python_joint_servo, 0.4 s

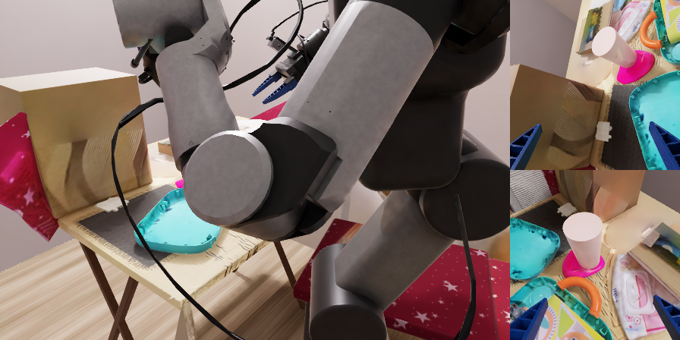R joints 47 -36 -46 -125 76 -59 34, 236 -407 224, 73 32 -60, 39 -92 -2, 102. L joints -35 31 -20 -127 -120 -74 -28, 359 -57 298, 28 -79 -55, -73 20 -66, 102. Camera 109 638 459, 13 -91 -40, -99 -14 0
right.servo_j([0.823, -0.637, -0.811, -2.173, 1.319, -1.027, 0.601])
right.gripper.move(0.102)
left.servo_j([-0.611, 0.543, -0.357, -2.224, -2.090, -1.291, -0.485])
left.gripper.move(0.102)

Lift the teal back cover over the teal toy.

left.servo_j([-0.848, 0.703, -0.549, -2.151, -1.769, -1.266, -0.080])
